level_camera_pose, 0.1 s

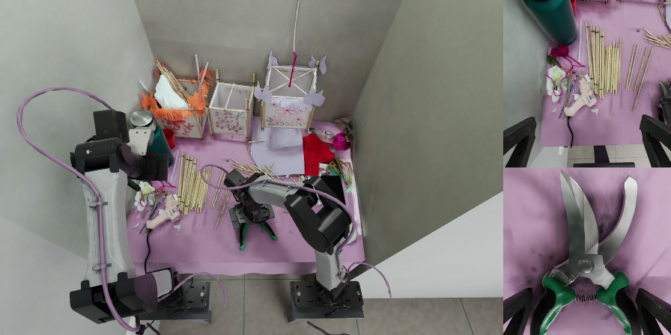R 12 912 357, 0 100 0, 96 0 28, 88. L -268 625 387, -1 89 45, 100 1 -1, 90. Camera 932, 1 85 53, 100 -1 0
R503728339500600500596500528088 L433656347499589545600501499090

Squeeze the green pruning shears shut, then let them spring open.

R503728339500600500596500528090
